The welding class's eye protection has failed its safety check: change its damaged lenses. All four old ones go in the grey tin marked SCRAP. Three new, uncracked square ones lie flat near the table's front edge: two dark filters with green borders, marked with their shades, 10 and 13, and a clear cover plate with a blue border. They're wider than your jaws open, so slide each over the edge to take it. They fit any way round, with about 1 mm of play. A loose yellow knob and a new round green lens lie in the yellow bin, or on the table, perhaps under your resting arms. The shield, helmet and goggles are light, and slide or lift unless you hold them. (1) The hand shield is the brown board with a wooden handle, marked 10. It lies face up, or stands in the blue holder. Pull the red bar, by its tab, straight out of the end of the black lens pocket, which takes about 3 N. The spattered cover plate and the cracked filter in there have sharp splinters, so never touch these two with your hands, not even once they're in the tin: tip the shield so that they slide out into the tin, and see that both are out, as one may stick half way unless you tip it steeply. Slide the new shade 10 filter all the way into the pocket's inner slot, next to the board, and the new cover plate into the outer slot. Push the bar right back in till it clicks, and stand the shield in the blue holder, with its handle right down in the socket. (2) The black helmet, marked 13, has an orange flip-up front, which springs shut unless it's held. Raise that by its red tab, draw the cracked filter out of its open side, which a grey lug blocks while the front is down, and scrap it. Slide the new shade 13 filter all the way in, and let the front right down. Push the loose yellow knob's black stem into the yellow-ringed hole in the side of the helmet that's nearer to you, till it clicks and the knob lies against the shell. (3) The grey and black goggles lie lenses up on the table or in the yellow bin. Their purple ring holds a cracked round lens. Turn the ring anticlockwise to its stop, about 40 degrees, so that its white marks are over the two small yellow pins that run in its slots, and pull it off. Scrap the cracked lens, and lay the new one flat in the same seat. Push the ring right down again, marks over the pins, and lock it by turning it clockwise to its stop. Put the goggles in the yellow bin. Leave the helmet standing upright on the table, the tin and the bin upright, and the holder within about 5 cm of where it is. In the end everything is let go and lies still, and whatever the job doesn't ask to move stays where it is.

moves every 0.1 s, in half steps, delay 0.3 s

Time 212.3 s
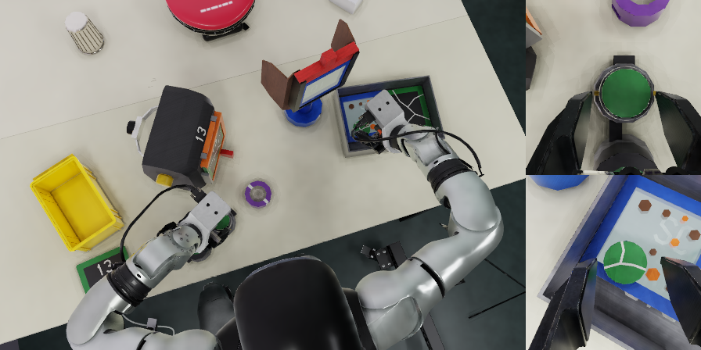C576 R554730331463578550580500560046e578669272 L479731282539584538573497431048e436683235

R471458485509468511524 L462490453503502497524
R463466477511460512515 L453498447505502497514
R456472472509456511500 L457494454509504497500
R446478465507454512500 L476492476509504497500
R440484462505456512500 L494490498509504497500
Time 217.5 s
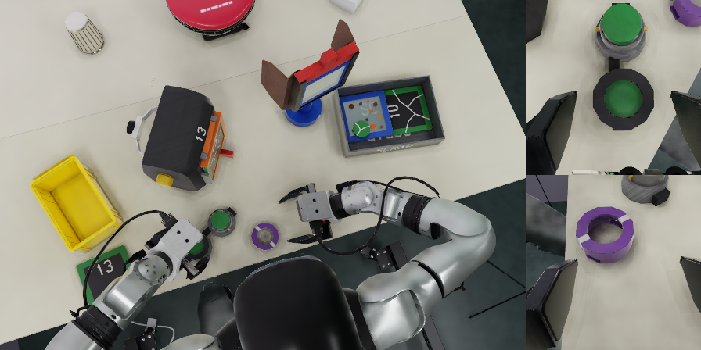C576 R510731280416552484482500598074e578679268 L468726270540583539572498431072e431668219

R473526486 L501530498
R481526488 L501526498
R491520489 L501516498
R493516490 L501508498
R490514491 L502504499
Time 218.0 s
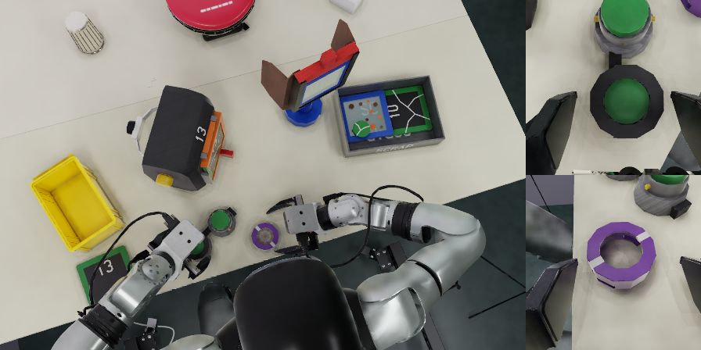C576 R504734276416551485482500598074e576683269 L468732271540583539572498431072e432673219

R486516490 L502502499
R488516490
R489516488
R491514489
R495512490
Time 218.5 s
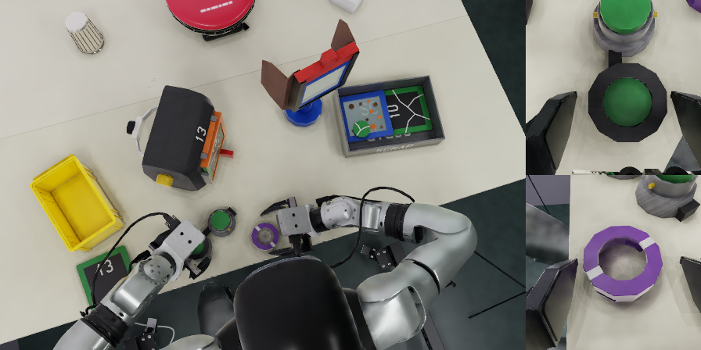C576 R501737275416552485482500598074e574686269 L468733271540583539572498431072e432674219

R498508491
R500506492
R500506492
R500504492
R500504492
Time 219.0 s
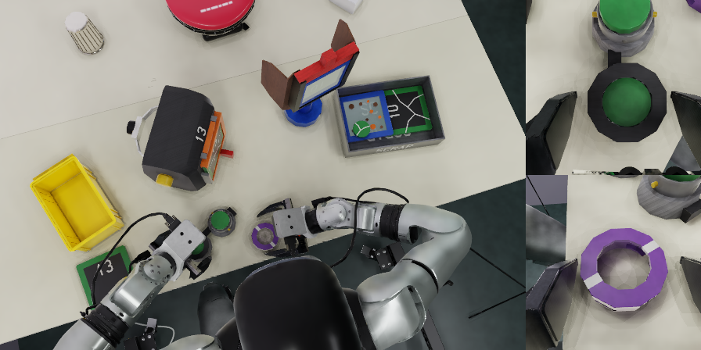C576 R500738275416552485483500598074e573687270 L468733271540583539572497431072e432674219

R500504492
R500502494
R499502496
hold
hold
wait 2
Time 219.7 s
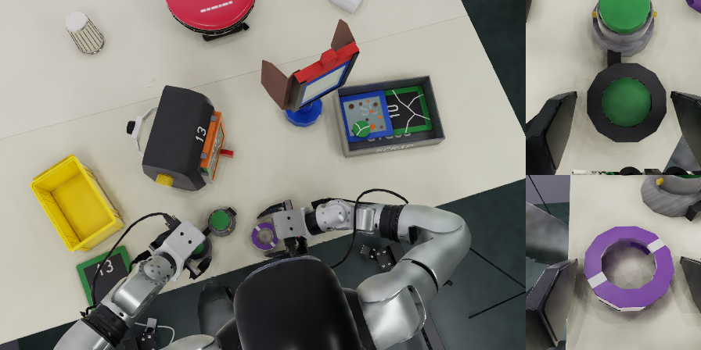C576 R500739274416552484482500598074e573687270 L468733271540583539572497431072e432674219

R500500500500500500460 L500500500500500500460
R500500500500500500460 L500500500500500500460
R500500500500500500460 L500500500500500500460
R500500500500500500460 L500500500500500500460
R500500500500500500460 L500500500500500500460
R500500500500500500460 L500500500500500500460
hold
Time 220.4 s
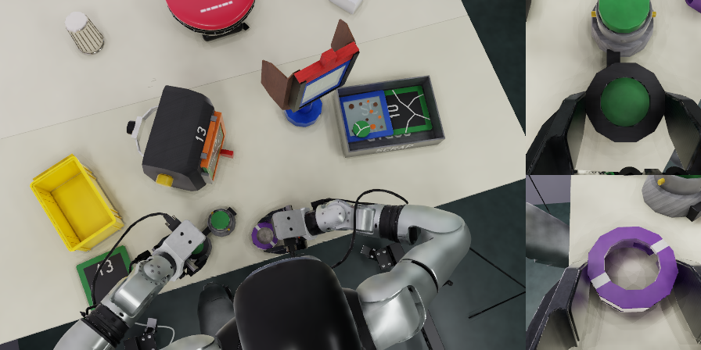C576 R500739274416552484482500598054e573687270 L468733271540583539572497431054e432674219

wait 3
R500482500
R501466498
R491446503
R481436509
R458440515498498499490
R444448519
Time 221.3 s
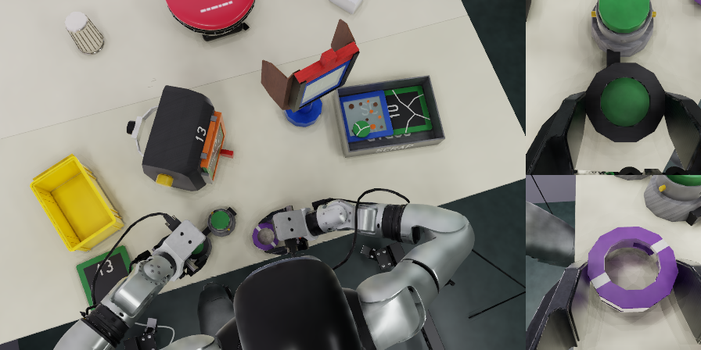C576 R500736273417553484481500598054e573686270 L468733271540583539572497431054e432674219

R433466522498498499490
R439484522496498499490
R456494522
R466500523
R471500521
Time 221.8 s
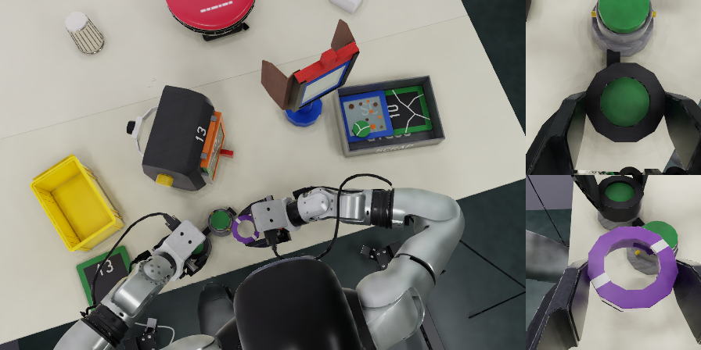C576 R489725276417552481478500598054e568684276 L468733271540583539572497431054e432674219

R468498518499500502490
R474498517
R479496515
R486494513
R488498511
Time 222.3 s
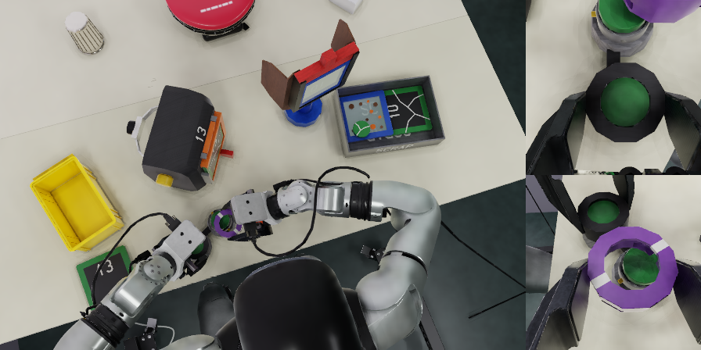C576 R482726279417553480477501597054e561686280 L468733271540583539572497431054e432674219

R488502511
R485504510
R486504511
R489500509
R495498509
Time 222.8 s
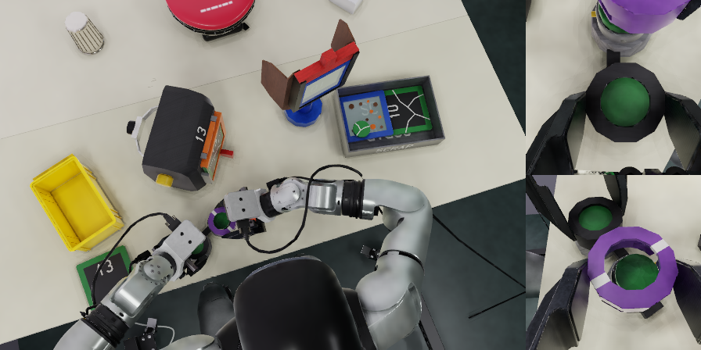C576 R479727280417553480478502598054e558687280 L468733271540583539572497431054e432674219

R496494507
R496492507
R496494507
R496492507
R496494505
